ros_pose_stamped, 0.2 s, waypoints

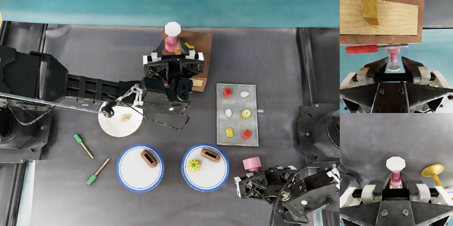R -114 -229 45, 34 6 -94, -22 98 -1, 21. L 224 12 148, 93 9 -36, -9 100 1, 38. Camera -173 1 787, 29 1 -96, 3 -100 -1
right_pose: {position: {x: -0.1142, y: -0.2293, z: 0.0450}, orientation: {x: -0.110, y: 0.979, z: 0.012, w: 0.174}}
right_gripper: {position: 0.0214}
left_pose: {position: {x: 0.2240, y: 0.0117, z: 0.1481}, orientation: {x: -0.036, y: 0.824, z: 0.031, w: 0.565}}
left_gripper: {position: 0.0385}

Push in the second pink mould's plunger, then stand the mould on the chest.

right_pose: {position: {x: -0.1240, y: -0.2256, z: 0.0786}, orientation: {x: -0.092, y: 0.987, z: 0.018, w: 0.130}}
right_gripper: {position: 0.0000}
left_pose: {position: {x: 0.1801, y: 0.0110, z: 0.1677}, orientation: {x: -0.051, y: 0.838, z: 0.002, w: 0.544}}
left_gripper: {position: 0.0390}
